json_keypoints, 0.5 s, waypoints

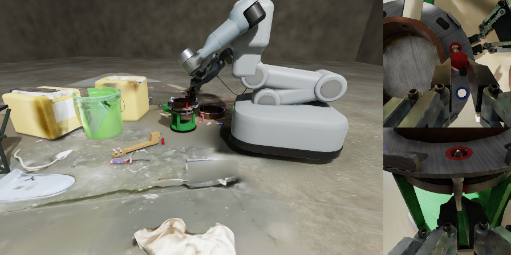R 395 -156 136, 6 89 -44, 100 -6 1, 8. L 364 -136 267, 47 -20 -86, -41 -91 -1, 15. Camera 43 1275 603, 20 -89 -40, -98 -22 0
{"right": {"points": [387.8, -263.2, 189.4, 381.4, -155.0, 136.1, 408.9, -156.8, 136.2]}, "left": {"points": [307.4, -111.9, 369.7, 356.6, -152.3, 266.5, 371.1, -120.0, 266.8]}}

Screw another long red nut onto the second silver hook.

{"right": {"points": [387.7, -264.3, 200.0, 385.2, -156.4, 146.4, 405.2, -157.7, 146.6]}, "left": {"points": [307.5, -111.7, 369.8, 359.7, -145.2, 266.6, 367.9, -127.0, 266.7]}}
